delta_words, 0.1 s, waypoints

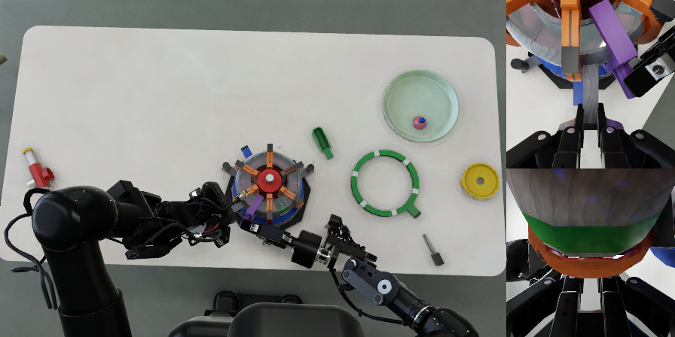R -13 1229 137, -93 0 37, 0 100 0, 17. L -66 1223 158, 34 92 18, 48 0 -88, 15. Camera 1358, 0 98 21, 100 0 0

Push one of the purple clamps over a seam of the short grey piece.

R away 1 tipaway 0 close 17 L near 1 tipaway 0 close 15
